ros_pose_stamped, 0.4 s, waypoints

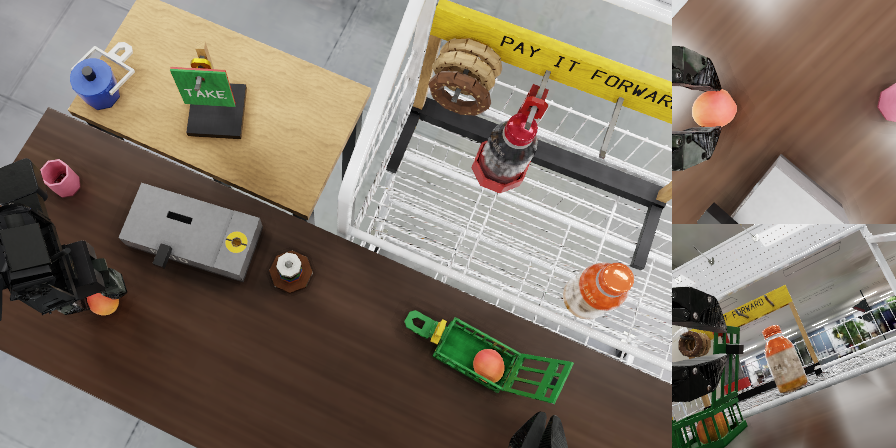R 311 -130 97, 100 4 7, 5 39 -92, 24. L 238 456 13, 0 0 -100, 70 -72 0, 30. Camera 190 89 985, 27 12 -96, 40 -92 0
right_pose: {position: {x: 0.3113, y: -0.1296, z: 0.0970}, orientation: {x: -0.389, y: 0.561, z: -0.393, w: 0.616}}
right_gripper: {position: 0.0244}
left_pose: {position: {x: 0.2381, y: 0.4559, z: 0.0128}, orientation: {x: 0.926, y: 0.376, z: 0.000, w: 0.001}}
left_gripper: {position: 0.0297}

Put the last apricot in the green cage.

right_pose: {position: {x: 0.3115, y: -0.1298, z: 0.0971}, orientation: {x: -0.389, y: 0.561, z: -0.393, w: 0.616}}
right_gripper: {position: 0.0258}
left_pose: {position: {x: 0.2282, y: 0.4425, z: 0.0458}, orientation: {x: 0.956, y: 0.292, z: 0.011, w: 0.006}}
left_gripper: {position: 0.0254}
